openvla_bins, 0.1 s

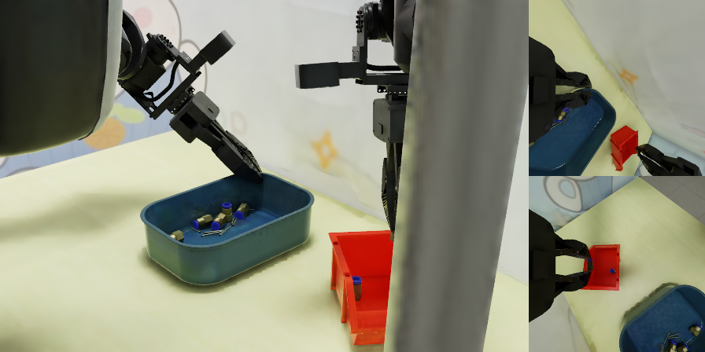R 168 68 812, 2 98 20, -9 -20 98, 29. L -12 0 1068, 71 68 18, -8 33 -94, 6. Camera 498, 0 -91 -41

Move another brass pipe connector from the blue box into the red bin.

128 140 125 128 128 128 0 128 128 128 128 128 128 3
